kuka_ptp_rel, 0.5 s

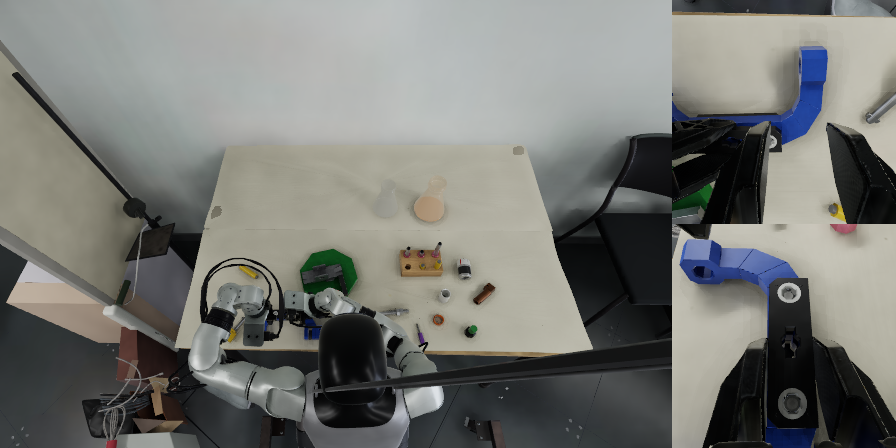R joints -60 1 47 19 9 45 41, 247 175 29, 2 78 -62, 100 -2 1, 24. L joints -58 84 -47 1 5 -78 -78, 210 234 75, -1 4 -100, 5 100 4, 31. Camera -96 17 1053, 53 1 -85, -3 -100 -3

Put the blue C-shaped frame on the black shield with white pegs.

R: PTP_REL {A1 -0.19, A2 0.14, A3 0.03, A4 0.64, A5 -0.07, A6 -0.11, A7 0.32}
R: GRIP(38.7)
L: GRIP(32.7)
